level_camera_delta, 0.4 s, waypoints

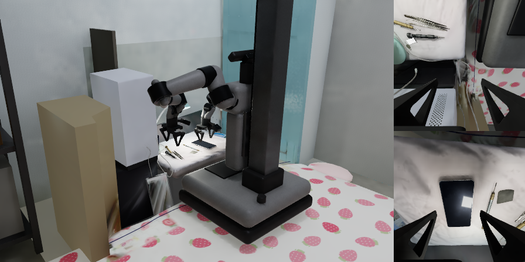R 54 772 1980, -1 100 0, -70 0 -71, 89. L -128 673 1680, -1 100 -1, 66 0 -75, 89. Camera 894, 0 34 94, 100 0 0

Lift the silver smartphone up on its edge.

R499510503501495500500
